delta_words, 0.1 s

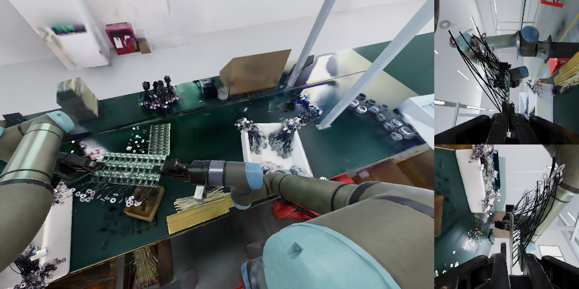R -187 479 197, -99 11 10, -11 -99 1, 19. L -395 497 218, 99 -7 -11, 7 100 -1, 3. Camera 779, 0 85 52, 100 0 0

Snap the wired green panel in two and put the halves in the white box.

R left 4 down 1 away 1 tipleft 1 close 19 L right 0 tipaway 0 close 3
